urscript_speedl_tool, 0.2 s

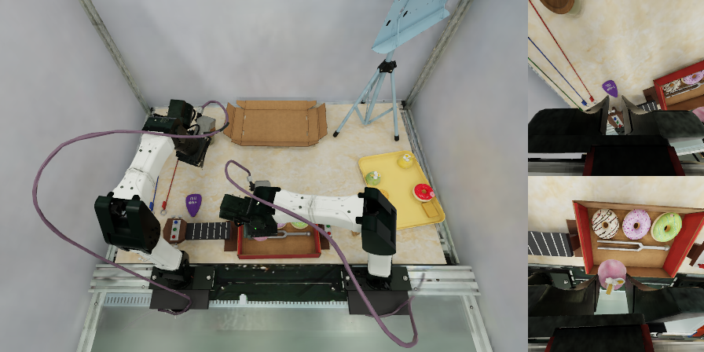R -46 829 280, -3 94 33, 100 2 4, 45. L -250 772 494, 16 93 33, 91 0 -42, 24. Camera 960, -4 87 50, 100 4 0

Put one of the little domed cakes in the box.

speedl(in_tool([-0.059, -0.062, 0.040, 0.00, -0.01, 0.00]), a=5) # right
rq_move(139) # right
speedl(in_tool([0.000, 0.000, 0.000, 0.00, 0.00, 0.00]), a=5) # left
rq_move(187) # left
